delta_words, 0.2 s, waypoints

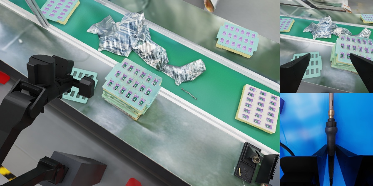R 733 825 -249, 14 98 15, 75 -1 -66, 15. L -205 566 310, 29 63 72, 93 -2 -36, 86. Camera 855, 2 92 39, 100 -2 0

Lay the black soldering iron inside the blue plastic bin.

R left 1 down 7 tipaway 0 close 15 L tipaway 0
